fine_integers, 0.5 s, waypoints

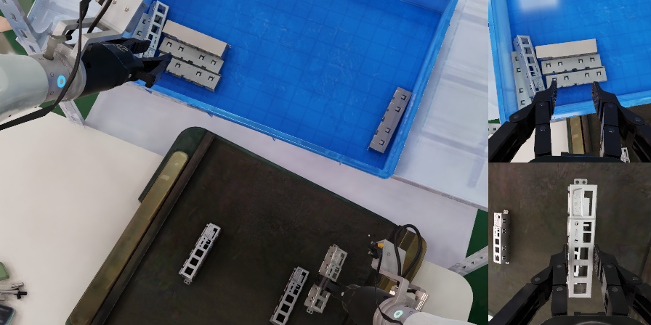R 494 -89 160, 25 44 -86, 2 -89 -45, 28. L 659 305 461, 69 -10 -71, -18 -98 -4, 39. Camera 223 -41 1285, 36 16 -92, 40 -92 0
49410,-8932,16029,-26573,578,-3472,2771,65950,30468,46078,28646,-2743,11741,3929

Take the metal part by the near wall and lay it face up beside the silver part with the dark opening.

45723,-12134,11609,-30271,838,-2873,2085,69682,33207,41863,31740,-1445,12480,3972
